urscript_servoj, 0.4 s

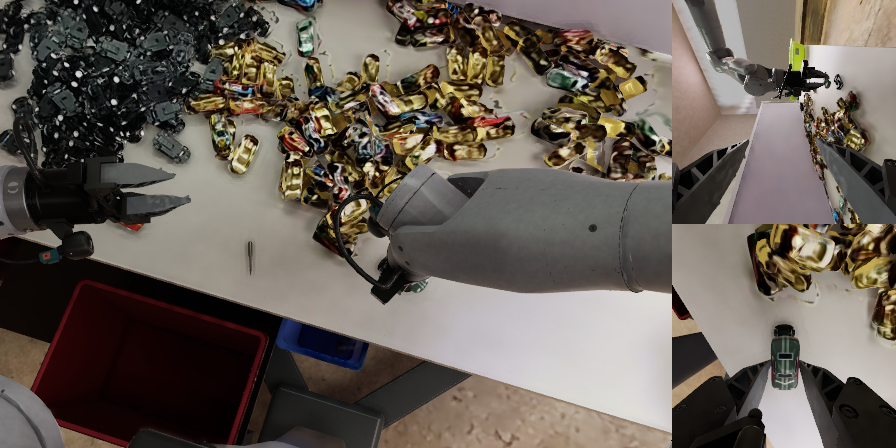R joints 9 -70 -46 -106 111 43 -19, 315 -59 54, 3 0 -100, 91 -41 3, 31. L joints 158 12 -94 -93 52 -22 76, 299 240 213, 38 -92 0, 0 0 -100, 77. Camera 117 -14 842, 29 8 -95, 28 -96 0
servoj([0.1511, -1.2141, -0.8087, -1.8517, 1.9449, 0.7492, -0.3400]) # right
rq_move(153) # right
servoj([2.7593, 0.2127, -1.6451, -1.6194, 0.9120, -0.3765, 1.3289]) # left
rq_move(3) # left

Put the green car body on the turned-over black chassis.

servoj([0.1637, -1.2447, -0.8366, -1.8430, 1.9634, 0.7280, -0.3294]) # right
rq_move(187) # right
servoj([2.7664, 0.1944, -1.6678, -1.6196, 0.9256, -0.3897, 1.3170]) # left
rq_move(0) # left
